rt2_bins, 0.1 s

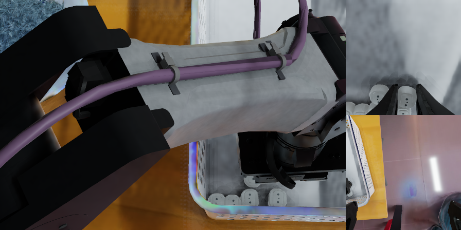R 273 -270 300, 45 1 -89, 2 -100 0, 90. L 263 -52 20, -1 0 -100, 34 -94 0, 17. Camera 25 -6 770, 33 10 -94, 29 -96 0

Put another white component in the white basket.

0 128 128 128 128 128 128 0 127 131 128 128 128 128 243
